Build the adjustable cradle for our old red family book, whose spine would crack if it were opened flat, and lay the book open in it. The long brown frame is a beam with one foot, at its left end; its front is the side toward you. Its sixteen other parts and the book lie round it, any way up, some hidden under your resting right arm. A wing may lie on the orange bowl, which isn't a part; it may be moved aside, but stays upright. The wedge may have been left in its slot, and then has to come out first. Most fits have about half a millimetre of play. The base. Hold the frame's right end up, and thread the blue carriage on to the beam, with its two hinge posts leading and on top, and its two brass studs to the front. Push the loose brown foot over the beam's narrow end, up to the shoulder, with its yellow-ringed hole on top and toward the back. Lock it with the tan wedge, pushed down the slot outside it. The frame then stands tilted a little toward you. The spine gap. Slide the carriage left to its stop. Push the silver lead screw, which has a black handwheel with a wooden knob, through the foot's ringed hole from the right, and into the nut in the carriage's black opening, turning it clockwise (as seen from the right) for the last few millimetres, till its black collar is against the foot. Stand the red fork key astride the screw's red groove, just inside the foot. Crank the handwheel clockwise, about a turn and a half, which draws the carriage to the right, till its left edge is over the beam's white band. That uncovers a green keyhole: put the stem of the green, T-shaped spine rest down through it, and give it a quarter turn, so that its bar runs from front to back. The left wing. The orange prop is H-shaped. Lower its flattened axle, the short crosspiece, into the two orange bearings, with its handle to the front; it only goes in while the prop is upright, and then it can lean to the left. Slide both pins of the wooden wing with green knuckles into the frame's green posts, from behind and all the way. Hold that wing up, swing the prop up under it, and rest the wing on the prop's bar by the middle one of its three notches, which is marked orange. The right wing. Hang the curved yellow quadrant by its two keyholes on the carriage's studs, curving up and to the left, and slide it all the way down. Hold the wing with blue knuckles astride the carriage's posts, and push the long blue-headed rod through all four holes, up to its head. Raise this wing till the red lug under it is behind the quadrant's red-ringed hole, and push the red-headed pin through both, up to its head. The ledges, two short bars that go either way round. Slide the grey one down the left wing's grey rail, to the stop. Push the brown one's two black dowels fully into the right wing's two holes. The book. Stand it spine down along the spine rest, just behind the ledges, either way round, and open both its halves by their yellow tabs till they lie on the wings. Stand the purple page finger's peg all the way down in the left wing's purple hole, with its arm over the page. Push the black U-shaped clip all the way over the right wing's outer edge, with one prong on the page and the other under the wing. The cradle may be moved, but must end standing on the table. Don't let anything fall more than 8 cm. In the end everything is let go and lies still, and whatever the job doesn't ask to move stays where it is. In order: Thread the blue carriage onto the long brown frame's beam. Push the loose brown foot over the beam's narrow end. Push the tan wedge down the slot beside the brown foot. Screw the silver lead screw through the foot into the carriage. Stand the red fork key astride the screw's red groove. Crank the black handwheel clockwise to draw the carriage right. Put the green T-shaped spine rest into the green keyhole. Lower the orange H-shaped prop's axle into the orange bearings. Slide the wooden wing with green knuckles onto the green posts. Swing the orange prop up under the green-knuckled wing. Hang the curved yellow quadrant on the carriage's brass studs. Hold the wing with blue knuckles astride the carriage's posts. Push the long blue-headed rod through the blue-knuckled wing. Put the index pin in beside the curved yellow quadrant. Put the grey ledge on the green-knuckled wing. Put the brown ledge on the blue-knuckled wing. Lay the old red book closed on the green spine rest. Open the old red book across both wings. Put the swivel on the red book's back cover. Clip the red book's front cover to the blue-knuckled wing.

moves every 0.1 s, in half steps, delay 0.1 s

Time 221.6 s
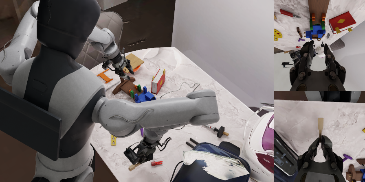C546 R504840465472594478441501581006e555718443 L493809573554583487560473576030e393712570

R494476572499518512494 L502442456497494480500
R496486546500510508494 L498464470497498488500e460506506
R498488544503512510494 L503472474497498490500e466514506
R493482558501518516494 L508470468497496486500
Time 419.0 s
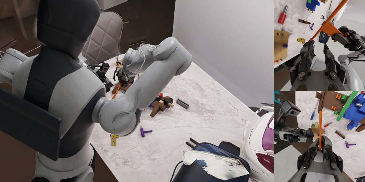C546 R480802556469587539588542476005e533696480 L468809552579538451544410501027e349771548

R498504460529488519495 L501486490467486512500e497516482
R498504458529488519495 L499486490467486512500e499518480
R500504460529488519495 L501484488466486510500
R500506460527488521495e545550444 L501486488468488510500
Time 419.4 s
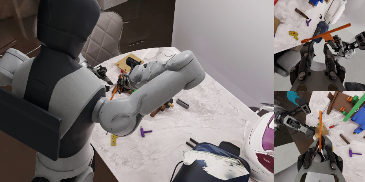C546 R478801549453571553583556498005e544702469 L468806551580534451551418527027e348773545

R500508462527490521495e541556446 L501488488469488512500
R500508462529492521495 L501488490467486512500
R500508460529490519495 L501486490467486512500
R500508460527488519495 L501486490469486512500
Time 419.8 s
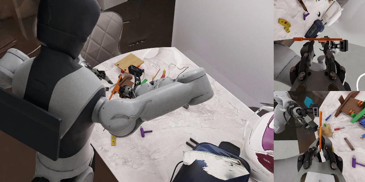C546 R477801541439549562573565521005e551712460 L468803549582530451554433551027e347775542

R504508464529490519495 L501486490468486510500
R506510466529490517495 L499486490466488510500e489500491
R504512464527490517495 L499486490467488512500e486494497
R504512466527490519495e509568474 L499492488469488514500
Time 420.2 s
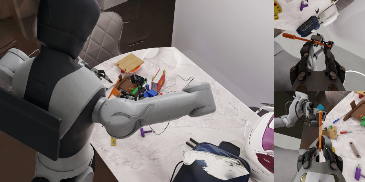C546 R476801534427526564561566543005e554723454 L468799548585525453553453571027e346777538

R502510468529488519495e505570478 L499488488469486512500
R504510470529490517495 L499486488467486512500e484494493
R505510482515496509495 L501486490467486512500e478480507
R504510496 L497494488469488514500
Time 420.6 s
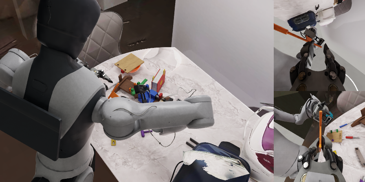C546 R476801527420504560549562561005e555734451 L469796546588522457548477585027e344777536

L499490486469488512500
L499490486467488514500e479470517
L499490486467488514500e477464523
L497492488469490514500
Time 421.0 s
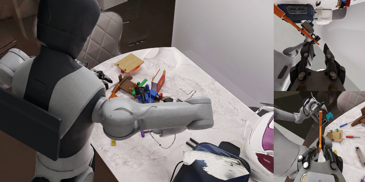C546 R476802526420503560549562561005e555736451 L469794544590519461539503592027e340772538

L497492486469490512500
L499490488469488514500
L499492486469488514500
L497490486469488512500
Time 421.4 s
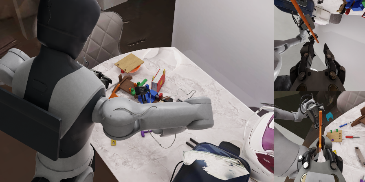C546 R476802527420503560549562562005e555736451 L469791543592519465529528591027e337768539

L501492484469488512500
L507494482471490512500
L511500483482496507500
L513504489494500502500
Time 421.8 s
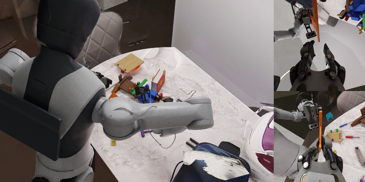C546 R476802527420503560549562562005e555736451 L470789541593519468519548586027e335767539

L516504493
L514504495
L512506495
L512506495e511520487
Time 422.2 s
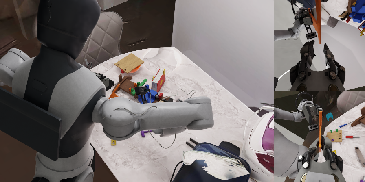C546 R476802527420503560549562562005e555736451 L472789539593519468519550585027e337769539

L508504498e507516488
hold
hold
L500504500
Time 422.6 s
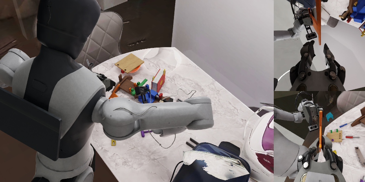C546 R476802527420503560549562562006e555736451 L474790539593519468519550585027e339772538

L500504500
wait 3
L512504497
L522506495498498500500
L520504493
L516502493
L516502495
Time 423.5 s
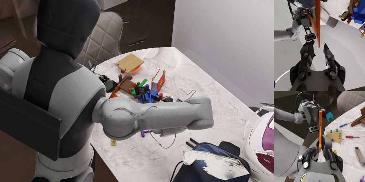C546 R476802527420503560549562562006e555736451 L477791538593519469518551584027e341774537

L516502493e517522487
L514504493e515522483
L512500495
L512502497
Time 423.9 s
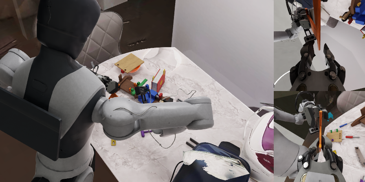C546 R476802527420503560549562562006e555736451 L480791537593519469518550584027e344778535

L508502498
L504500498
Le504506492
Le504506492
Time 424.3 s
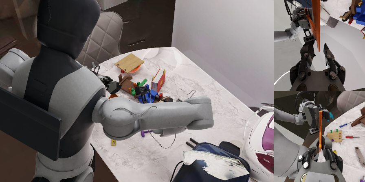C546 R476802527420503560549562562006e555736451 L481792537593519469518551584027e345779535

hold
hold
L500500498500500500473
L500500500500500500473
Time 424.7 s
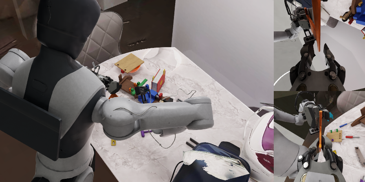C546 R476802527420503560549562562006e555736451 L481791537593519469518551584021e346779534

L500500500500500500486
L500500500500500500493
L500500500500500500493
L500500500500500500493
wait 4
R500500500500500500518
R502500500500500500518
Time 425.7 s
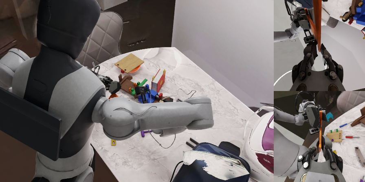C546 R476802527420503560549562561007e555736451 L481792537593519469518551584008e346779534

R502500500500500500514
hold
hold
hold
